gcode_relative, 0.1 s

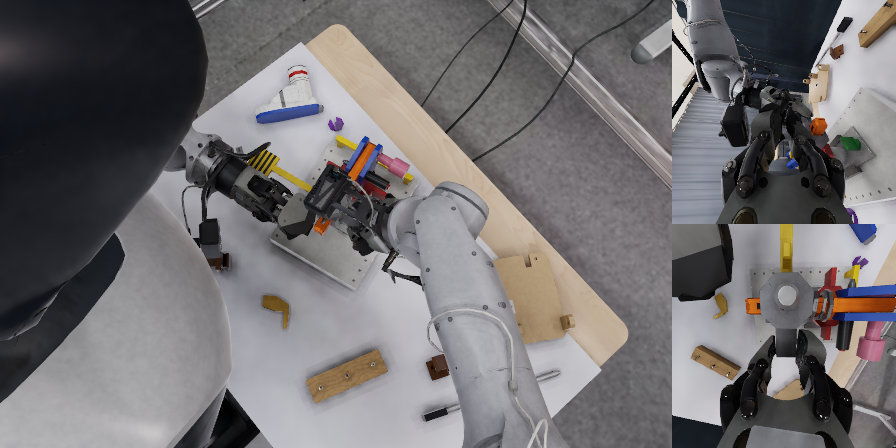R 342 -11 142, -12 47 -88, 95 30 3, 28. L 268 26 199, 28 -96 -4, -16 -1 -99, 0. Camera 142 -192 1115, 17 20 -96, 76 -65 0

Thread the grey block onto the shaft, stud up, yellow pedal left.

T1 G91 G1 X-1.5 Y0.1 Z-0.2 A0.0 B0.0 C0.0 S0.0
